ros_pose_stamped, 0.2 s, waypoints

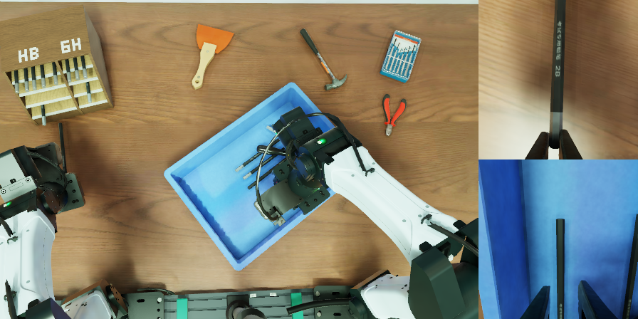R 215 -105 84, -6 10 -99, 82 57 0, 17. L 244 353 72, 40 11 -91, 26 -97 -1, 7. Camera 30 30 885, 32 -4 -95, -3 -100 3
right_pose: {position: {x: 0.2151, y: -0.1049, z: 0.0837}, orientation: {x: -0.465, y: -0.883, z: -0.029, w: 0.051}}
right_gripper: {position: 0.0173}
left_pose: {position: {x: 0.2443, y: 0.3528, z: 0.0723}, orientation: {x: -0.969, y: -0.128, z: -0.209, w: 0.031}}
left_gripper: {position: 0.0070}

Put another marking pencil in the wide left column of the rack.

right_pose: {position: {x: 0.2090, y: -0.1025, z: 0.0787}, orientation: {x: -0.457, y: -0.887, z: -0.025, w: 0.065}}
right_gripper: {position: 0.0171}
left_pose: {position: {x: 0.2552, y: 0.3575, z: 0.0857}, orientation: {x: -0.965, y: -0.119, z: -0.231, w: 0.030}}
left_gripper: {position: 0.0000}
